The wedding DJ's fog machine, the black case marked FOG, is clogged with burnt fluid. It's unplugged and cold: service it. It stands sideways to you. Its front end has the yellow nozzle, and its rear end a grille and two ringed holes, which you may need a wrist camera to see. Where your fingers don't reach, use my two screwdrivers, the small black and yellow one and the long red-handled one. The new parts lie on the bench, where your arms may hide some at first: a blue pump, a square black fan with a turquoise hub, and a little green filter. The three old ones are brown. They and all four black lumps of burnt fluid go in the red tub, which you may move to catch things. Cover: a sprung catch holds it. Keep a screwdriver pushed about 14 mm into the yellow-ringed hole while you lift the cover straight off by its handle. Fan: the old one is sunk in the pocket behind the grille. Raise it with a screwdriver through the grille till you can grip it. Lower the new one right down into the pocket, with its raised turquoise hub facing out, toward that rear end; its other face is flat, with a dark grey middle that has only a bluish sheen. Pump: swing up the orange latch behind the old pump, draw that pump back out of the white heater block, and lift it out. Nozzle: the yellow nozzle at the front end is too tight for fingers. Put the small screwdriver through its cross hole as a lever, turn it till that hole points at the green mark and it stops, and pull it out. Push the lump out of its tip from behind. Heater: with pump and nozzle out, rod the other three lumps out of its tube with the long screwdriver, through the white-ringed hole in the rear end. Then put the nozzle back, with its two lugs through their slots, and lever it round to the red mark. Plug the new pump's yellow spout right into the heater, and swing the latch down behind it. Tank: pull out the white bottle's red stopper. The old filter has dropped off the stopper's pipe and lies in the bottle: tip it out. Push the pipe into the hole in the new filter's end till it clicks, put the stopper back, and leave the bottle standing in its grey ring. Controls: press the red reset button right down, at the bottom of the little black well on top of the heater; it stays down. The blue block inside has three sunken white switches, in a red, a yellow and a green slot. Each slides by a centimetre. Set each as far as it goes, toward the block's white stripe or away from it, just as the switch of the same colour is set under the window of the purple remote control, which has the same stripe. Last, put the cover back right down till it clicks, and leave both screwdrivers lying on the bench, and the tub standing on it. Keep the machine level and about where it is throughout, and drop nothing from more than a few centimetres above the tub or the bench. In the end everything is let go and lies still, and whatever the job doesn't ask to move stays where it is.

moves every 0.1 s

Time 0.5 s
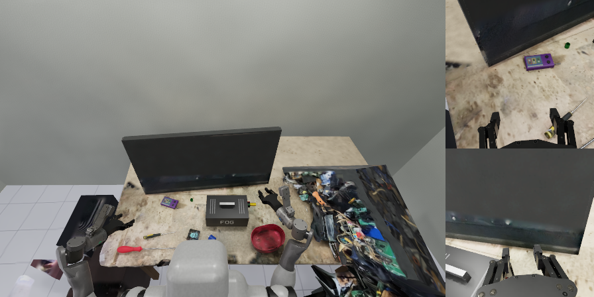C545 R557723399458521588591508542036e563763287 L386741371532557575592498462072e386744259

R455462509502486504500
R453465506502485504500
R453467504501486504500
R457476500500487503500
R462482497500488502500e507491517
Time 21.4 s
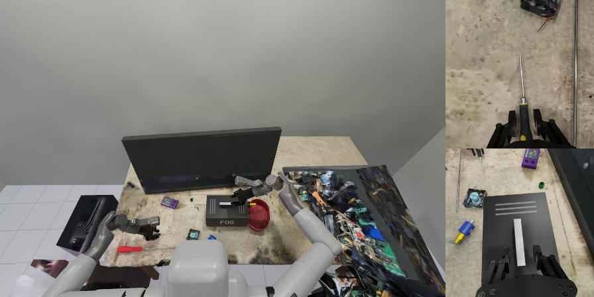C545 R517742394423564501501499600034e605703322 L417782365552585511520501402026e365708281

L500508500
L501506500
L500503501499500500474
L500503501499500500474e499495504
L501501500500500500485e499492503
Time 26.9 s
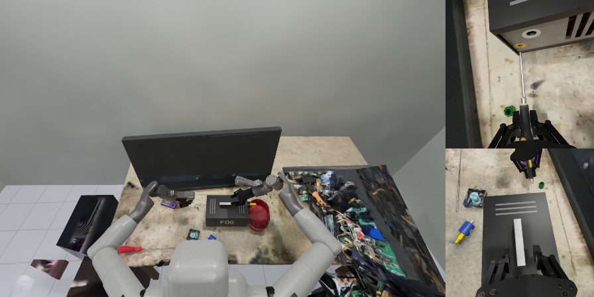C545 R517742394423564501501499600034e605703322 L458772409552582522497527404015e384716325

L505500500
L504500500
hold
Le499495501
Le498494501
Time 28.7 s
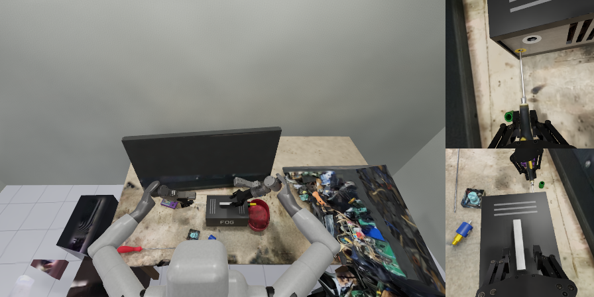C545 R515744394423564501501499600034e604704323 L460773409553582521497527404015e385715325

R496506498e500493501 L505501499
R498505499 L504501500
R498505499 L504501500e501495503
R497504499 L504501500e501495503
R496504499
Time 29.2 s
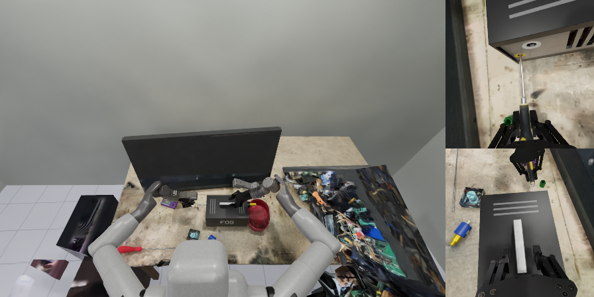C545 R514747394423564501501499600034e604702323 L462773409553582521496527404015e385714326

R496504499
R496504499
R496504499
R496504499e499495502
R496504499e500494502
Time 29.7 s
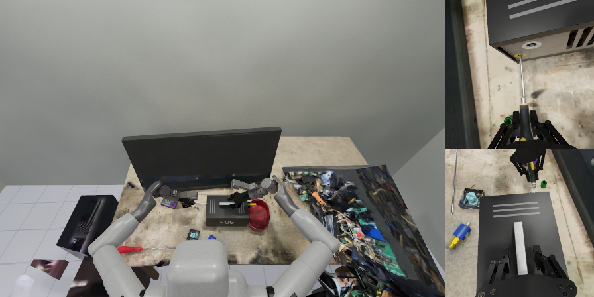C545 R512748394423564501501500600034e603702324 L462773409553582521496527404015e385714326

R497503499
R496503499
R496503499
R495503499
R497502499
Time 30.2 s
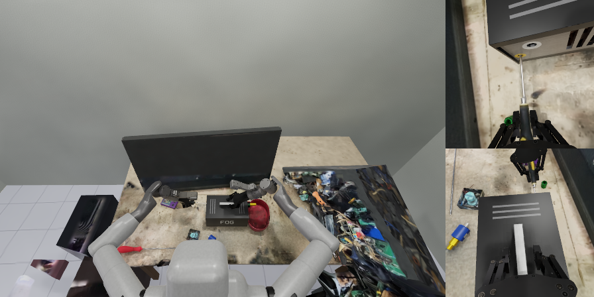C545 R511750394423564501501499600034e603702325 L462773409553582521496527404015e385714326

R499501499
hold
hold
R498502499
R497503499 L501500500
R496503499 L502500500
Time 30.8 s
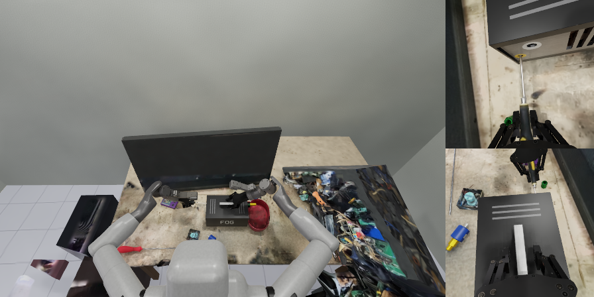C545 R510750394423564501501499600034e603702325 L462773409553582521496527404015e385714327

R496503499 L502500500
R496503499
R498502499500500500466 L502500500
R499501499500500500466 L504500500
R499501499500500500478 L505501500
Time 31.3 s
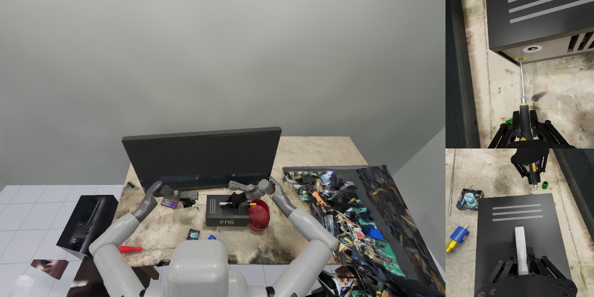C545 R509751394423564501501499600014e602702325 L464773409553582521496527404015e386714327

R500501500500500500488 L505501500
R500500500500500500488 L503500499
R500500500500500500488 L501500499
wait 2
R500498500
R500496500
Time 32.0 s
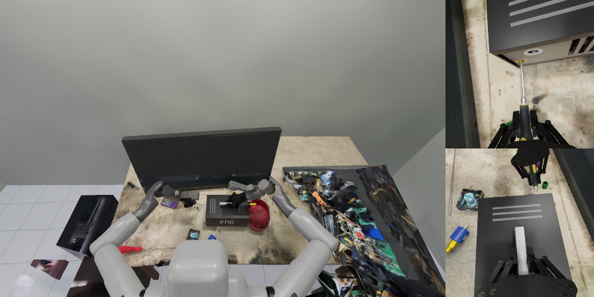C545 R509751394423564501501499600014e602702325 L464773409553582521497527404015e386714327

R500494500
R500491500
R499492500
R499494501
R499495501
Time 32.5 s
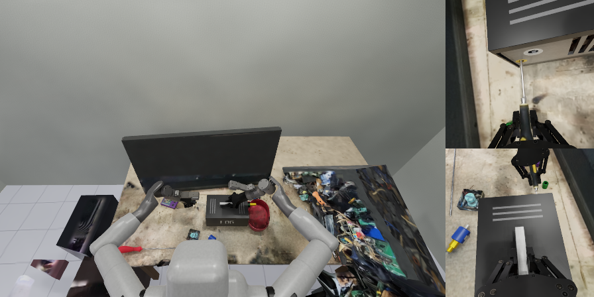C545 R509750393424565501501500600014e602702325 L464773409553582521496527404015e386714327

R499495501
R499495501
R499495501
R500496501
R500498500
hold
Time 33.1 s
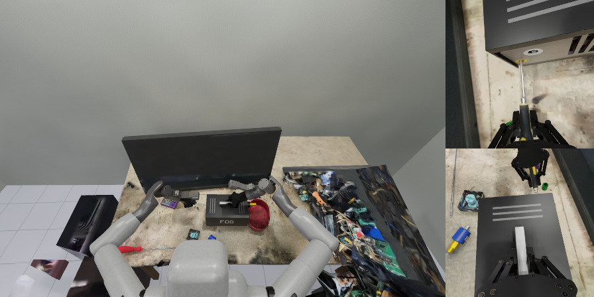C545 R509749394424564501501499600014e602701325 L464773409553582521496527404015e386714327

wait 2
R500494500
R500489500
R500487500
R500487500
R500487500 L495500500
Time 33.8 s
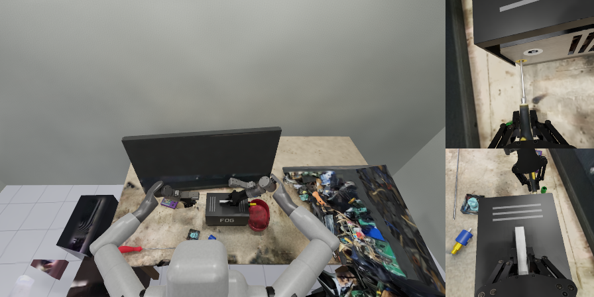C545 R509745394423564501501499600014e603700325 L464773409553582521496527404015e386714327

R500487500 L490500500
R500488500 L485500501
R500488500 L483500502
R500487500 L485499500
R500487500e500489501 L486499499
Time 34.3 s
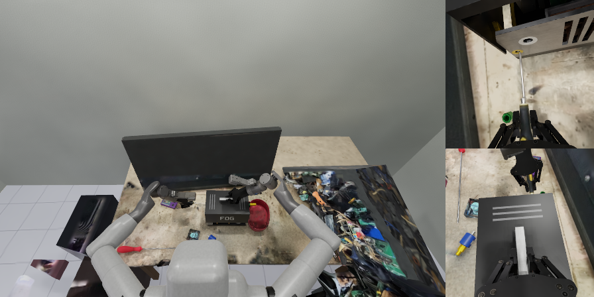C545 R509738393423564501501500600014e603697325 L460772408554582521495527404015e384713325

R500487500e500488500 L491498495499499500490
R501489500 L493498492
R501489500 L495498491498499500490
R501489499 L495498491e493493495
R500487499501500500490 L495497491499498500490e493492494
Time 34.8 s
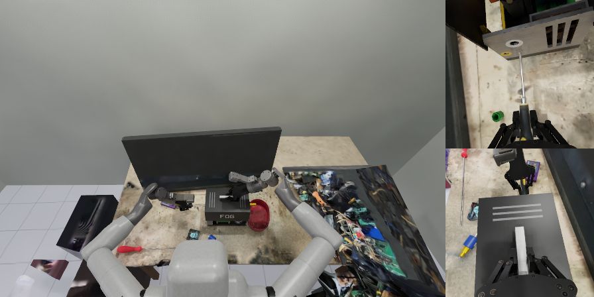C545 R509732393423564502501499600014e603694325 L459771402555582518495524403015e381712322

R500487499 L493497491499498501490
R500487498502500500490 L494497491
R500488498 L495497491498499500490
R500488499 L495497491
R500489499502500500490e502489498 L495497492
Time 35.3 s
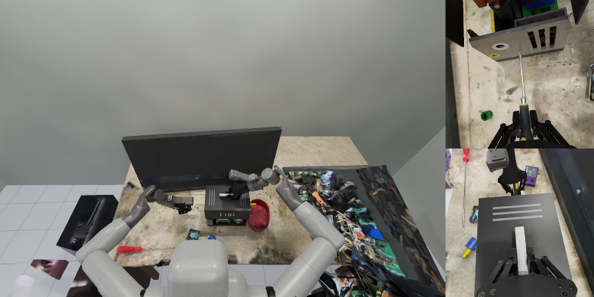C545 R509726392423564503501497600014e604692324 L459770396555582516496522402015e378710319

R500492499e502490497 L496498496
R502494499 L496499497499498500490
R501494499 L495498496
R501494499 L495498495
R500493499 L495498496499499500490
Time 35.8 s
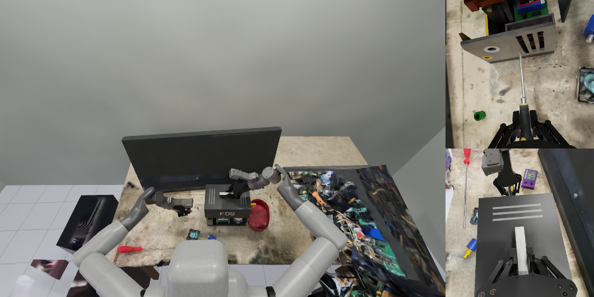C545 R509722392423564504501495600014e604689323 L459769392555582515496520402015e376710317

R500493499 L496499497
R500494499 L495499498
R500495499501500500490 L495499498
R500497500e501492498 L495499500
Re500492498 L496499500499498500490e498494499
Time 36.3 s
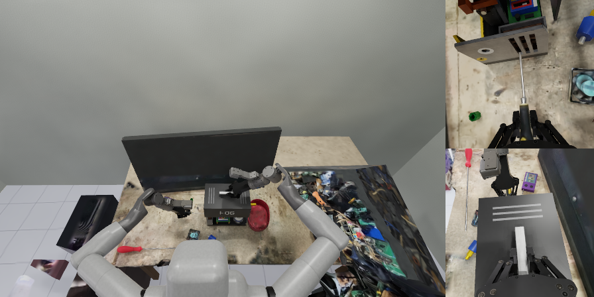C545 R509719391423564504501495600014e604687323 L459768390556582513496519402015e375709316

R502501501 L496499500e498494499
L494499500
L495499499
L495499499
L496500500
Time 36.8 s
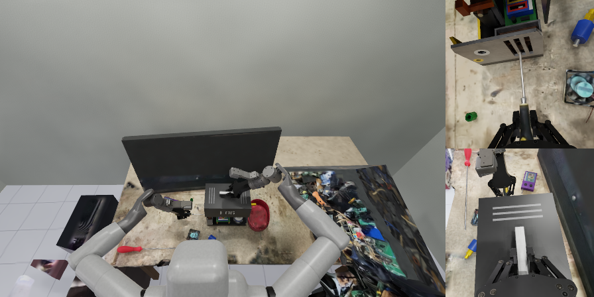C545 R509719392423564504501495600014e604686323 L459768388556582513496518402015e375708315

L497500501
L498500501499499501490
L499500500
L500499501
Re500493499
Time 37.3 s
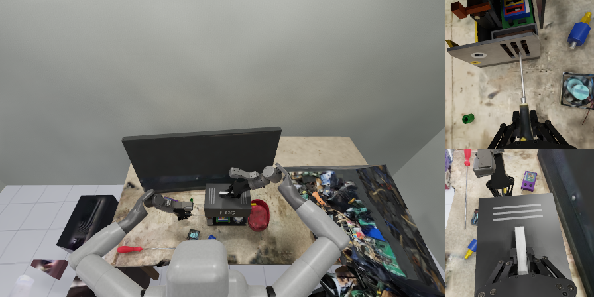C545 R509720392423564504501495600014e604686323 L460767386555583512496517402015e375708315

Re500493499 L497500503
L497500503
L497500503
L497500503
L497500502
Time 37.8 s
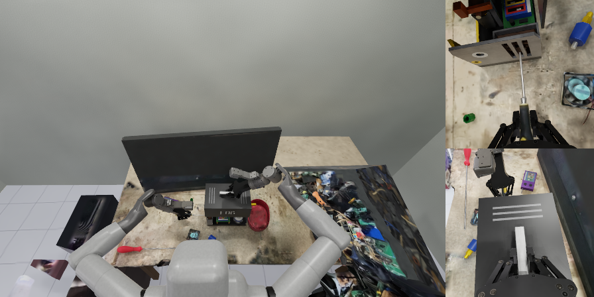C545 R509720392423564504501494600014e605685323 L460767387555583512497517402015e375708315

L498500501
hold
hold
hold
R514497504500508500490
R529495508500515500490
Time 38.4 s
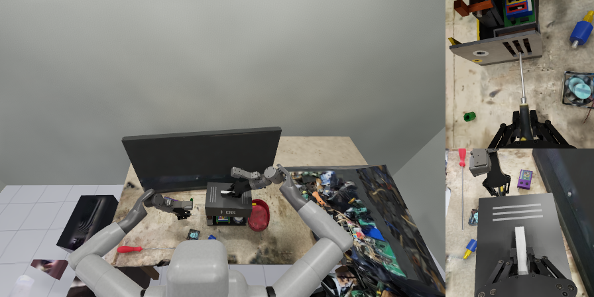C545 R513719393424564510509495599014e606684320 L459767387555583513497517402015e375708315

R525495505500512500490
R523495504500512501490
R528494505500515501490
R526495505500512500490
R524495504500511500490
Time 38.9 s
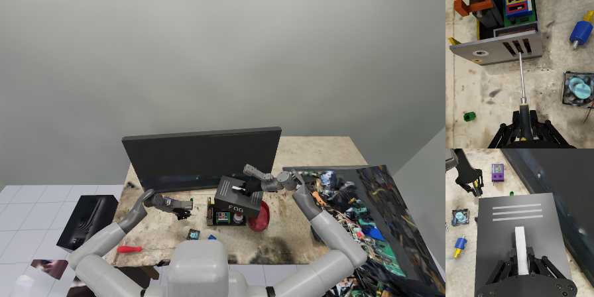C545 R526717396428564527532495595014e613686309 L459767387555583513497517402015e375708315

R529495506500515500490
R525495506500512500490
R523496504500512501490
R529497506500515501490
R525499505500512500490
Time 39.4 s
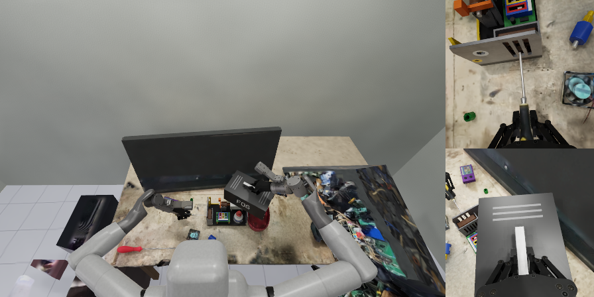C545 R541715400437563544555496584014e617687300 L459767387555583513497517402015e375708315

R524501504499512500490
R529502505499515501490
R525502505500512500490
R523504504500511500490
R528506506499515500490
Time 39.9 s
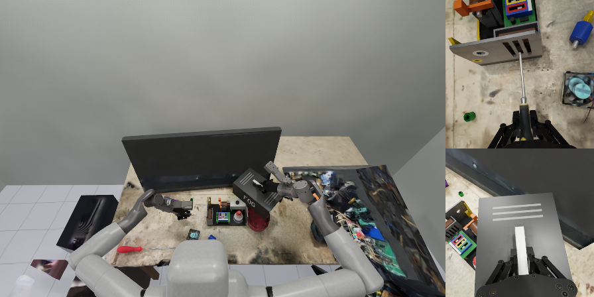C545 R551716403446563556570497571014e619689294 L459767387555583513497517402015e375708315

R526506505499512500490
R523507503500511500490
R528510505500515500490
R525509504499512500490
R523511504499511500490
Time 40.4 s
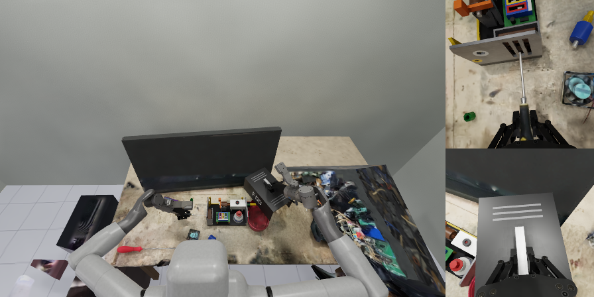C545 R567720406463563568587498550014e620690287 L459767387555583513497517402015e375708315

R528514506500514500490
R525514504500512500490
R523515504499512501490
R527516505499514501490
R525515504499512500490
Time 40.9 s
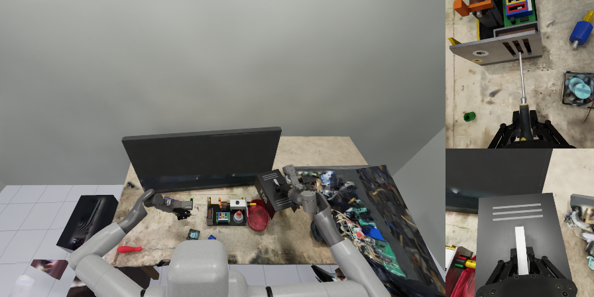C545 R580726409478563574596499529014e621691284 L459767387555583513497517402015e375708315

R525515504499512500490
R529517506500514500490
R527515505499512500490
R521515504499510500490
R517514504500509500490
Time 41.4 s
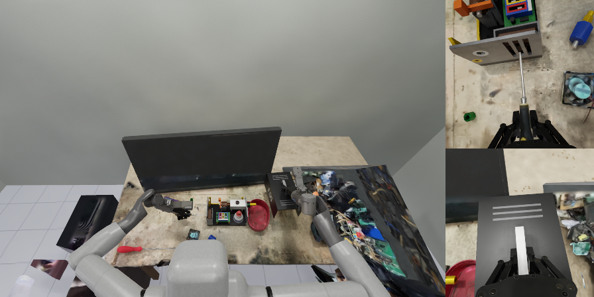C545 R593733412495564577600500506014e621692284 L459767387555583513497517402015e375708315

R515515503499507500490
R511512502499505500490
R506510502
R501511500
R501510500
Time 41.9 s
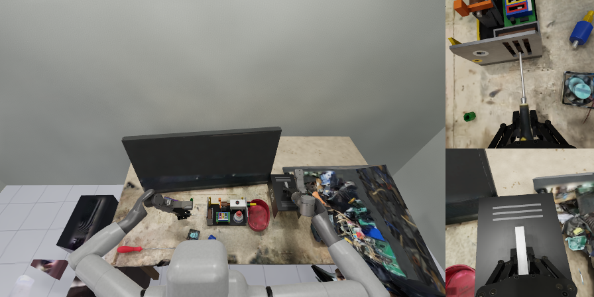C545 R597739412500564576600500500014e620692284 L459767387555583513497517402015e375708315

R500509500
R500508500
R500508500
R500507501
R500506501500501499490
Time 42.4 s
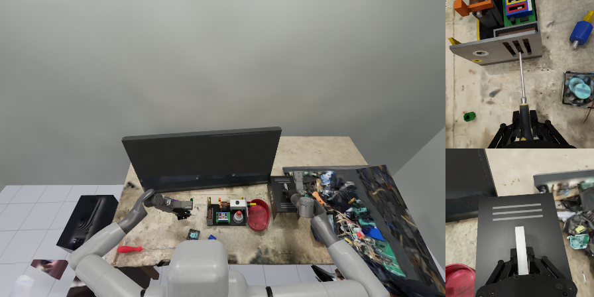C545 R597742412500564576600500499014e620692285 L459767387555583513497517402015e375708315

R500503501
hold
R498500500
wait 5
R499504500 L501500501
R499508500 L503500501
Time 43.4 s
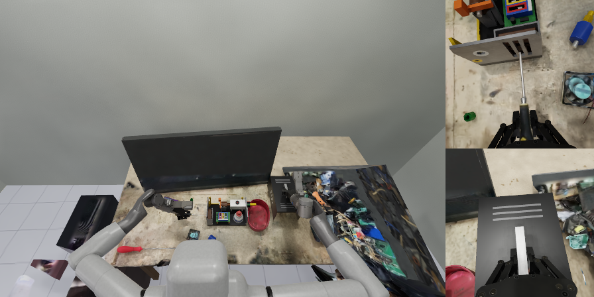C545 R597744413501564577600499499014e620692285 L459767387555583513497517402015e375708315

R500511499 L506500501
R500511499 L509500500
R500511500 L510500500
R500511500 L511500499
R501511500 L511500499
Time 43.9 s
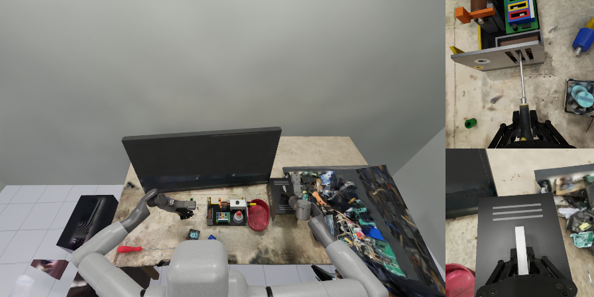C545 R596748412501564577600500499014e620693286 L463767387555583513497517402015e376708317

R503511500 L511500499
R502510500 L507495499
R502508500 L504491499
R502507500 L502488500
R503507500 L501488500
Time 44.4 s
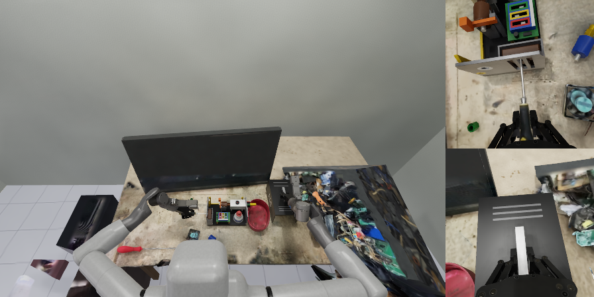C545 R596752413501564577600500499014e620693286 L465765387554583513497517402015e377708318

R502505500500500500538 L501487500
R502503500500500500538 L501488499
R502503499499500500530 L501492500
R503503498499500500511 L501496500
R502503498 L501498499
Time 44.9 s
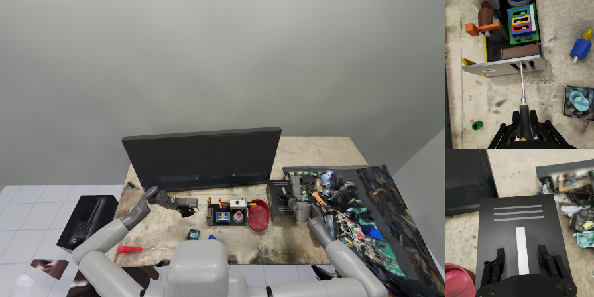C545 R596752413500564577600500500050e620693286 L465761387554583513497517402015e377707319

R503499499499501500523
R502496499499501500523
R501493500500500500515
R501492500
R500493499
